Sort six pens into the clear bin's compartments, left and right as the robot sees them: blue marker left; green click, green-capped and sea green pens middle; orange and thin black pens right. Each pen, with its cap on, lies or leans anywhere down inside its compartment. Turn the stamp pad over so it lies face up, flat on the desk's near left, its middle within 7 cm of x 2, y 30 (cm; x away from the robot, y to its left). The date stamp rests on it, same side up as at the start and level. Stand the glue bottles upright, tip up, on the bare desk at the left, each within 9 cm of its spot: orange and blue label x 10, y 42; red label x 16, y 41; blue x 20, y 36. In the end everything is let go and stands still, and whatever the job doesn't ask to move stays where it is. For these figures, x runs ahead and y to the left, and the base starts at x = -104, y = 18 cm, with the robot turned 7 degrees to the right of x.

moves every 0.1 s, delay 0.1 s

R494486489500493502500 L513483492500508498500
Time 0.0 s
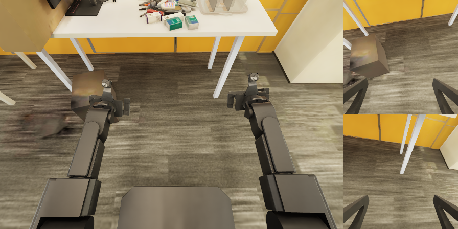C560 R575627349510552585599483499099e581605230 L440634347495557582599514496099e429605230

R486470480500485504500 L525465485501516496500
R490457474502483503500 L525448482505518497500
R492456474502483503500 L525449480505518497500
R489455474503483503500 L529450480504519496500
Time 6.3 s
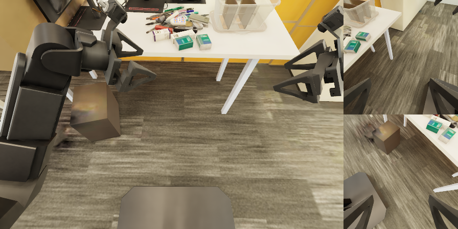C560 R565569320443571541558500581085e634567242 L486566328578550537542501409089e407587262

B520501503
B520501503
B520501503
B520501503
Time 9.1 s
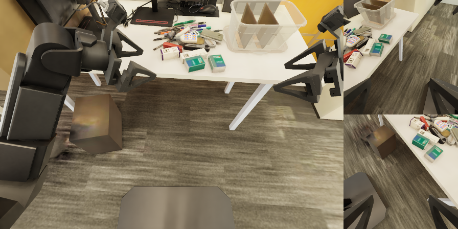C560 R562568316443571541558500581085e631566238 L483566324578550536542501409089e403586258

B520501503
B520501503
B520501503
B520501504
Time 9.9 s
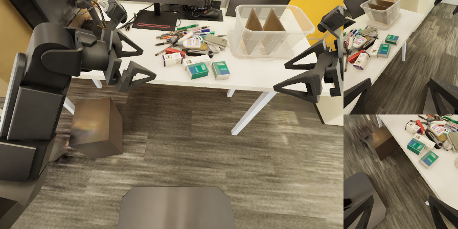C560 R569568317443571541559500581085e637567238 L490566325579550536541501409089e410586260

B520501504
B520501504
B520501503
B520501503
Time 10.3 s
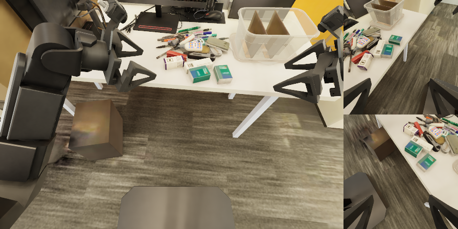C560 R563568315443571541559500581085e631566236 L485565323579550536541501409089e404586258

B520501503
B520501503
B520501503
B520501503
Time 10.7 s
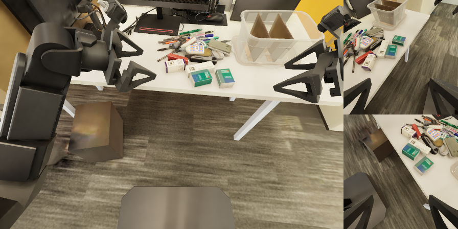C559 R565564316443571541559500581085e633562237 L486561324579550536541501409089e406582259

B520501503
B520501503
B520501504
B520501504
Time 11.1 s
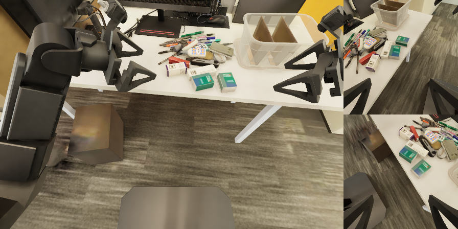C559 R565568318443571541558500581085e634566240 L487565326578550537542501409089e407586260

B520501504
B520501503
B520501503
B520501503
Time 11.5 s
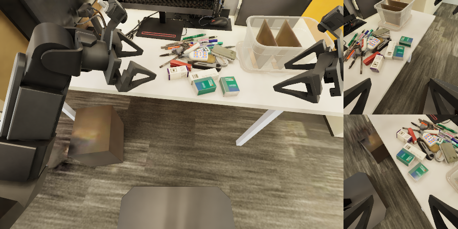C560 R564569316443571541558500581085e632568238 L485567324578550536542501409089e405587259

B520501503
B521501503
B521501503
B521501503
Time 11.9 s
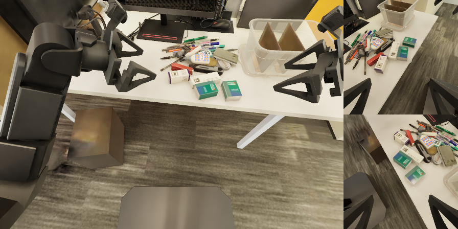C560 R564568314443571541558500582085e633566237 L485566322578550537542501409089e406586256

B520501504
B520501504
B520501503
B520501503
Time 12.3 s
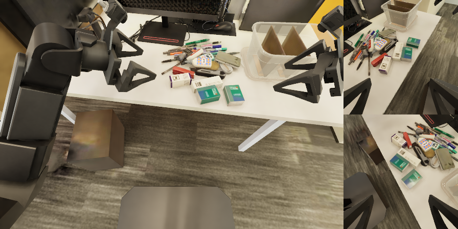C560 R565566318443571541558500581085e633565240 L486564326578550536541501409089e406584261

B520501503
B520501503
B520501503
B520501504
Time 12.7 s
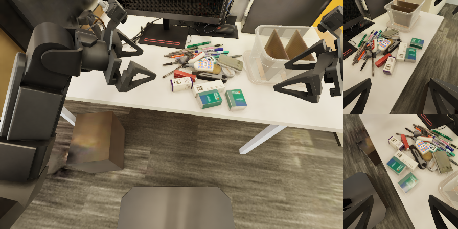C560 R567566316443571541558500581085e635564238 L488564324578550536542501409089e408584258

B520501503
B520501503
B520501503
B520501504
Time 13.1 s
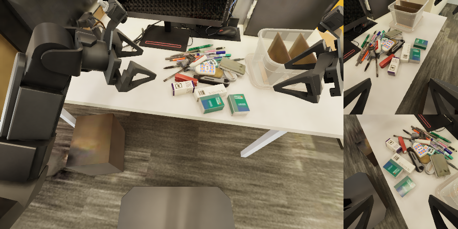C560 R568570314443571541558500581085e636569236 L489568322579550536541501409089e409588257

B520501504
B520501503
B520501503
B520501503
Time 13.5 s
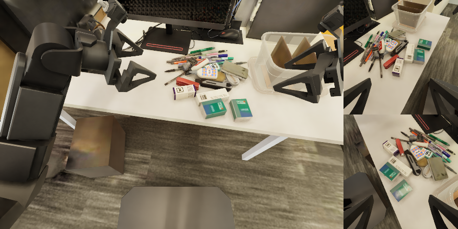C560 R565568315443571541559500581085e633567237 L487566324579550536541501409089e406587259

B520501503
B520501503
B520501503
B520501504
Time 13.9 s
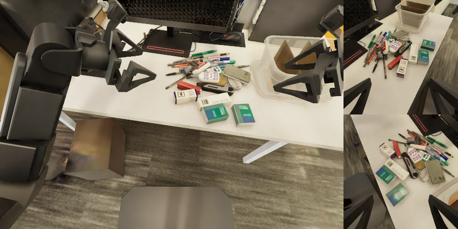C560 R563567313443571541559500581085e631565235 L484564322579550536541501409089e404585257

B520501504
B521501503
B521501503
B521501503
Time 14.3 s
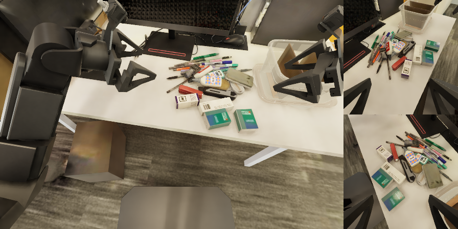C560 R562567320443571541558500582085e631565242 L483564327578550537542501409089e404585261

B520501503
B520501503
B520501504
B520501504
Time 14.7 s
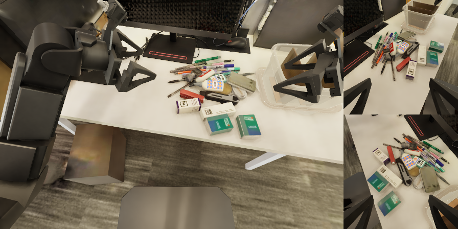C560 R565568316443571541557500582085e634566239 L486566323578550537542501409089e407586257

B520501503
B520501503
B520501503
B520501503
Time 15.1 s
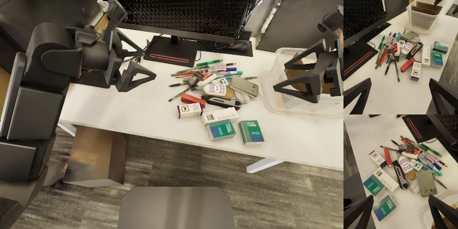C560 R564568315443571541558500581085e632566237 L485566323579550536541501409089e405586258

B520501503
B520501503
B520501504
B520501503
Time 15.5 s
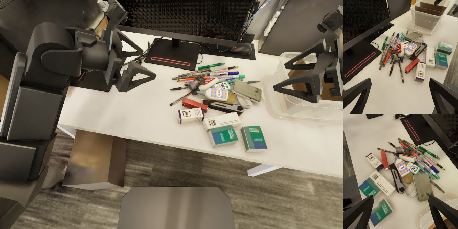C560 R570568316444571542559500581085e638566237 L492566325579550535540501409089e411586260

B520501503
B520501503
B520501504
B515501503
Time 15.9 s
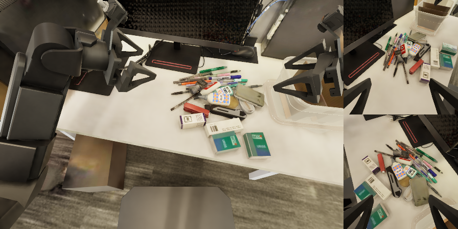C560 R565567316443571541558500581085e634566238 L487565324578550536541501409089e407585258

B510501501
B506501501
hold
hold
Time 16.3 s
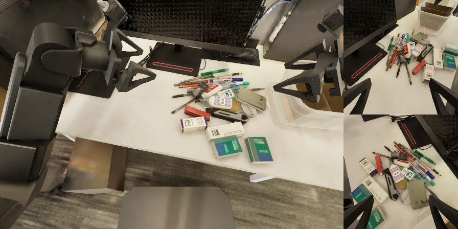C560 R566573317443571541558500581085e635571240 L488571325578550536541501409089e408591259

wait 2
R500509505496498495500
R500517509491496489500
R499518514490496488500e506475533
R499518515490496488500e505473533
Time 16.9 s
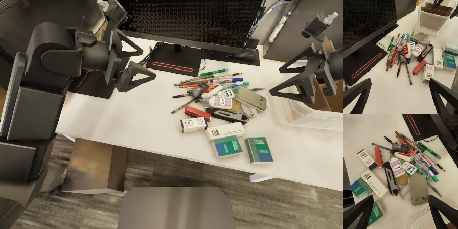C560 R565578318448579532555501584085e635569245 L488571325578550536541501409089e408591259

R506522512489495485500
R504519515490496487500
R499520515489496488500e495480534
R497520514490496488500e498466537
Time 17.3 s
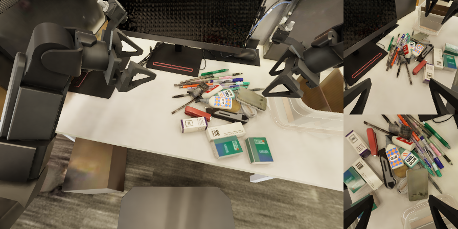C560 R565587323465592514548505588085e634560259 L488571325578550536541501409089e408591259

R505520514490496486500
R509520513489497485500
R505523514488497486500e488462539
R502523515489495485500
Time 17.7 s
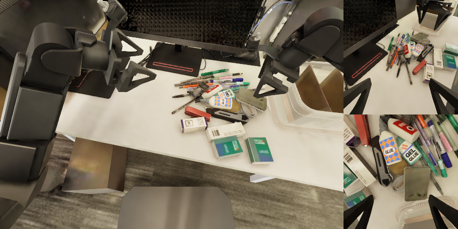C560 R566594327480598500544509590085e632550272 L488571325578550536541501409089e408591259

R506524515491497487500
R506523513493499492500e484488524
R508516509495500494500e490487515
R509510509499501496500
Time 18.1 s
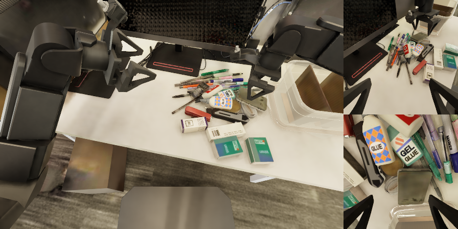C560 R567603331496599487540513590085e626542284 L488571325578550536541501409089e408591259

R507509508
R507511505e497489506
R506510503e496485508
R508504504
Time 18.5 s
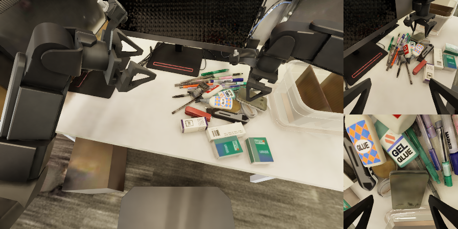C560 R568608332497599487541513590085e624539286 L488571325578550536541501409089e408591259

R506503506
R506506505
R506507504e495486508
R504506503e494483509
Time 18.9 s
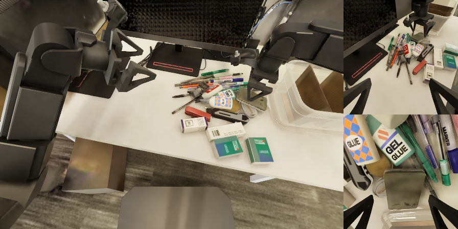C560 R570610334496599487541513590085e624537287 L488571325578550536541501409089e408591259

R505499503
R500498504
R500499502
hold
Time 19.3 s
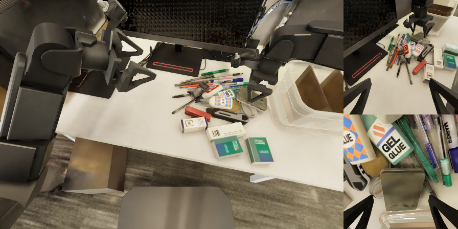C560 R571611334498599487541513590085e623533289 L488571325578550536541501409089e408591259

R500499502
R500499502
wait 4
R501504498496500500500
R502509497492500500500
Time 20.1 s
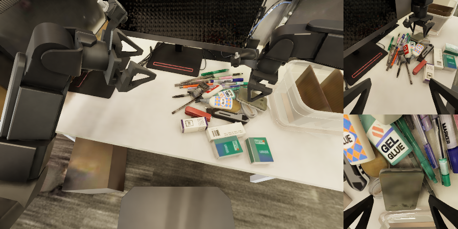C560 R571611334497599486541514590085e622533289 L488571325578550536541501409089e408591259

R502514498495500499500
R500518497e492497507
R500518495e493496507
R502515496499499497500
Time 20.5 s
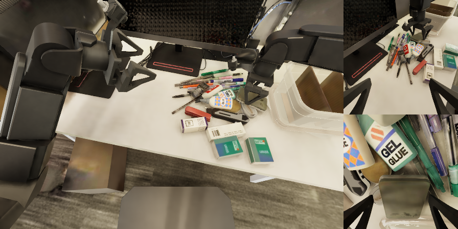C560 R570616333496598480541520589085e620533292 L488571325578550536541501409089e408591259

R500504502
R501500503
R502500502500500500472
R501500501501500499472e498495502
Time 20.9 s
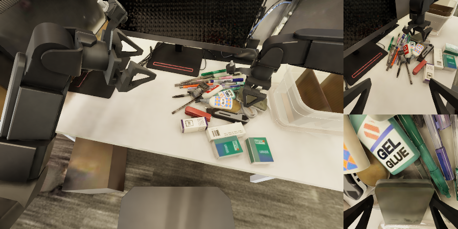C560 R570618333497598480541519589079e618533293 L488571325578550536541501409089e408591259

R500500501501500499485e499495502
R500500499500499500489
R498500498500499501490
R499500498500500500490
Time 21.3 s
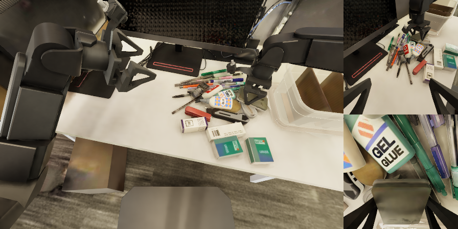C560 R571618334498598481542518589069e618532294 L488571325578550536541501409089e408591259

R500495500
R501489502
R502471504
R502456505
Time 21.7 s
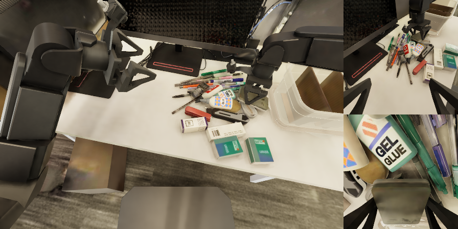C560 R571614333499598479541520589069e618529294 L488571325578550536541501409089e408591259

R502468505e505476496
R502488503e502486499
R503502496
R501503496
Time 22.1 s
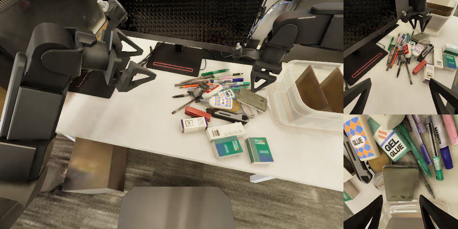C560 R571604336498598482541517590056e619523293 L488571325578550536541501409089e408591259

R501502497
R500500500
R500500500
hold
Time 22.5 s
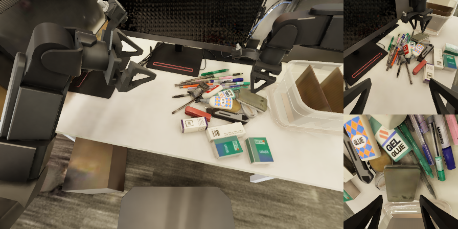C560 R571604335498598481541518589056e619523293 L488571325578550536541501409089e408591259

R502501500
R502512497503501499526
R502523493506503498526
R502526486502501499514
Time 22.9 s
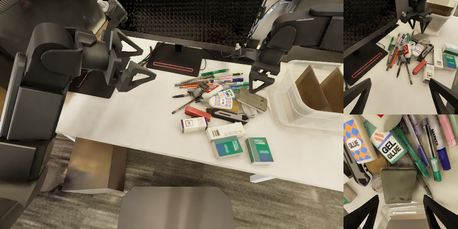C560 R570607337498599488544511589081e619524293 L488571325578550536541501409089e408591259

R503525484
R502519494
R501515497
R501516498
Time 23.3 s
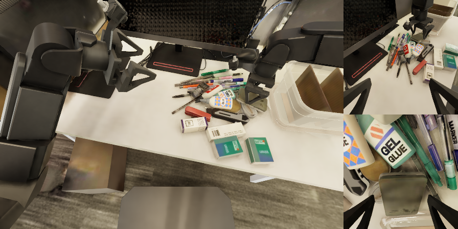C560 R571613333498599487543512589081e620527292 L488571325578550536541501409089e408591259

R499518498e493506506
R499511500e493502506
R501503502
R502499505
